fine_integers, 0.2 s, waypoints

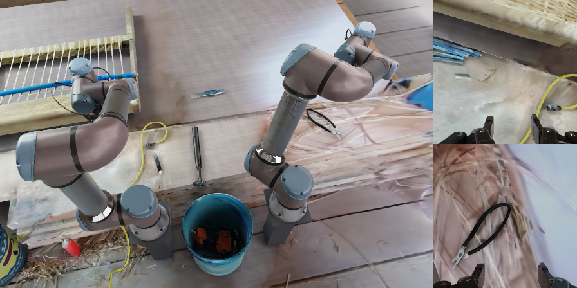R 501 -638 235, 0 0 -100, 96 -30 0, 68. L 423 435 250, 0 0 -100, 36 -93 0, 49. Camera -491 78 1363, 55 -7 -83, -13 -99 0
50084,-63776,23453,-25258,-18604,16,6782,42267,43465,24980,30863,5747,13,4936

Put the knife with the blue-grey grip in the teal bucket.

59117,-54797,21328,-24315,-19822,19,6799,42266,43465,25004,30860,5769,6,5015
